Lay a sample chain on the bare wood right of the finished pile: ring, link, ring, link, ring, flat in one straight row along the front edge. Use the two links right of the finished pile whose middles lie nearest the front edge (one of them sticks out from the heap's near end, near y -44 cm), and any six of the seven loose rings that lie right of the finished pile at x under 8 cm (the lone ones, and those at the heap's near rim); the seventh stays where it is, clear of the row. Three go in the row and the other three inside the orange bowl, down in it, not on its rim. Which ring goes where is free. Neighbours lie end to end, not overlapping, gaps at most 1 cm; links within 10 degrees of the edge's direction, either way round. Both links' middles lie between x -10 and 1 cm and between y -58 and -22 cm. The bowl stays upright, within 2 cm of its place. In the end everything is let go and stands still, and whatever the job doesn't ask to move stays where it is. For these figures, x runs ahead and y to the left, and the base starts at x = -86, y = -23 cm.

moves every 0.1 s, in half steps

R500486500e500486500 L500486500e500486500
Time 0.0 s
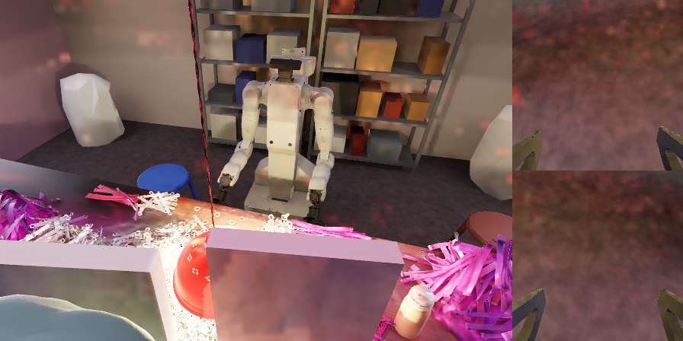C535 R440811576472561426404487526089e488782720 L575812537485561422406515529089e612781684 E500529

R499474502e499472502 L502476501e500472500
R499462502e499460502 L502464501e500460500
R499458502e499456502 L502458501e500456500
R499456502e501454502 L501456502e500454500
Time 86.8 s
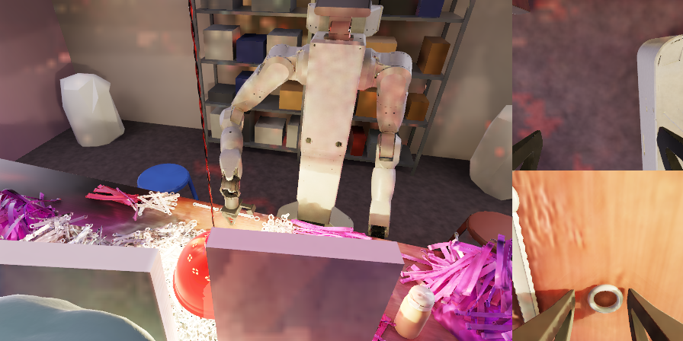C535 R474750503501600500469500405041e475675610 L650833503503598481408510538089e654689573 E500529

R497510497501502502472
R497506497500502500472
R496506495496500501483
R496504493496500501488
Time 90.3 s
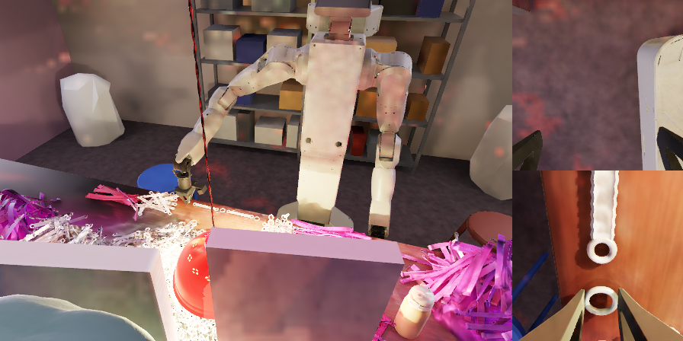C535 R417749537500600500468500405026e465656627 L650833503503598481408510538089e654689573 E500529

R523504493
R519504494
R512504499
R504504501500502500515
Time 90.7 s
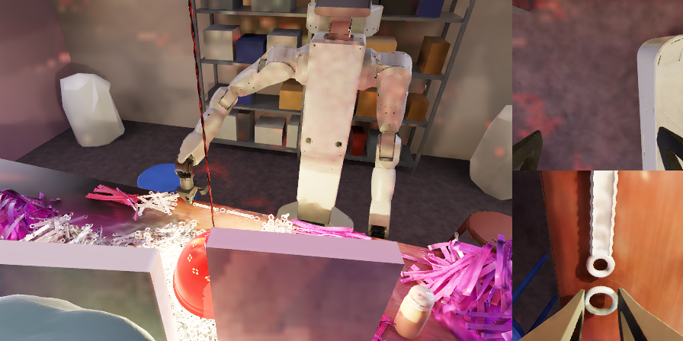C535 R420749536501600500468500405027e466656627 L650833503503598481408510538089e654689573 E500529

R501502502500502500515e510512499
R501504502500502500512e510512499
R502504499
hold
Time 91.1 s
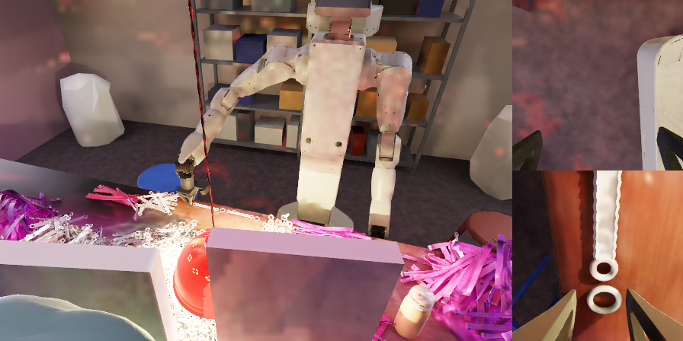C535 R421749537501600500467500405039e467657627 L650833503503598481408510538089e654689573 E500529

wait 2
R500482500
R500462500
R505432517
R513418540
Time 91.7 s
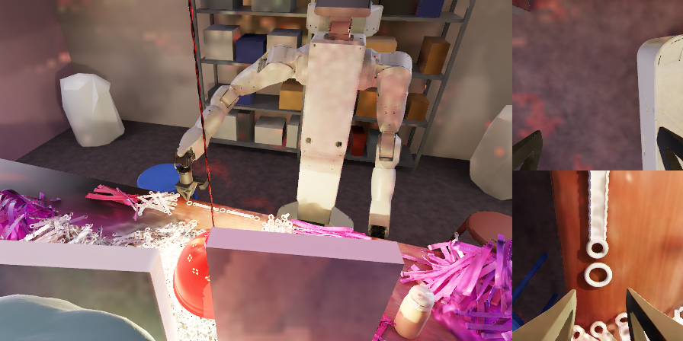C535 R420738537500600498468498405039e468655631 L651833503503598481408510538089e654689573 E500529

R525430574e559486566
R536450596e589500572
R549464613e610504579
R549462621e612494578
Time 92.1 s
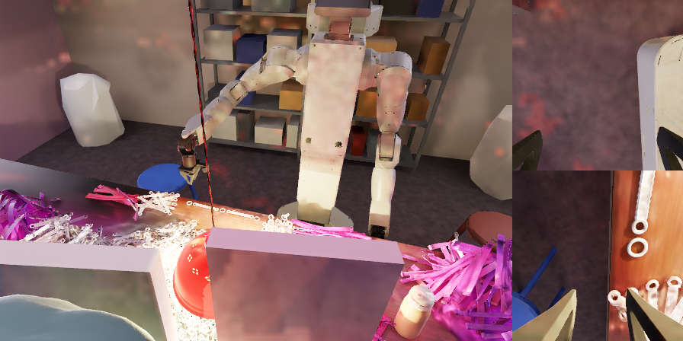C535 R424725552499600499468498405039e480652642 L651833503503598481408510538089e654689573 E500529

R537472593
R526482561
R516494527e541518507
R507498510e530526496
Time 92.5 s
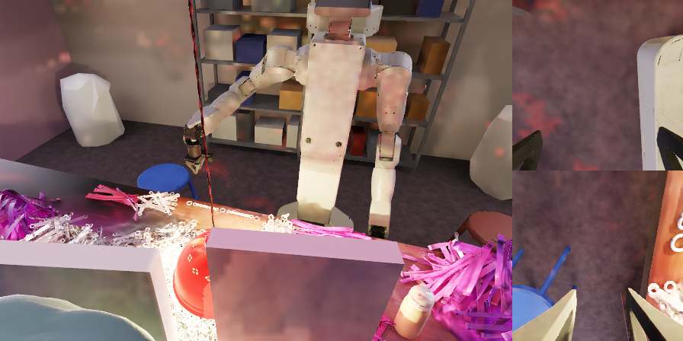C535 R428721564500600500467501406039e491651650 L650833503503598481408510539089e654689573 E500529

R503504497
R503504497
hold
hold
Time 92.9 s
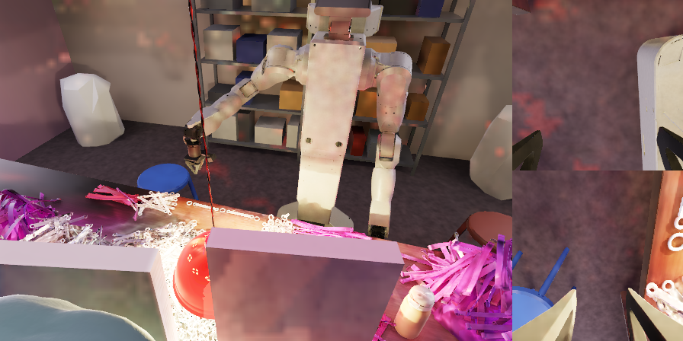C535 R428721563500600499467500406039e493653649 L650833503503598481408510539089e654689573 E500529

hold
hold
hold
hold
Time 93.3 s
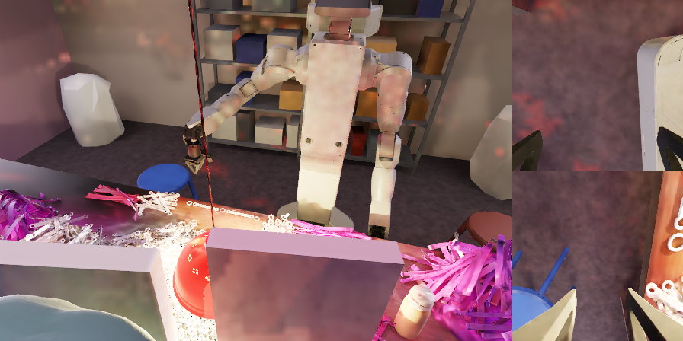C535 R428721563500600499467500406039e493653649 L650833503503598481408510539089e654689573 E500529

hold
hold
hold
hold
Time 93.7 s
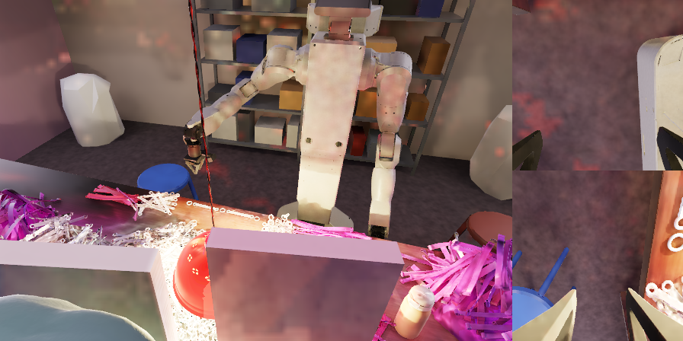C535 R428721563500600499467500406039e493653649 L650833503503598481408510539089e654689573 E500529

hold
hold
hold
hold
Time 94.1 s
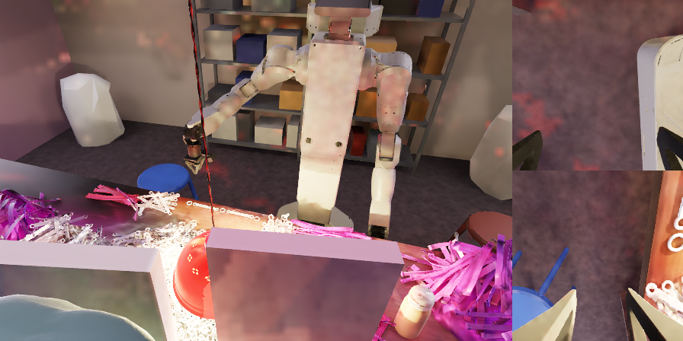C535 R428721563500600499467500406039e493653649 L650833503503598481408510539089e654689573 E500529

done
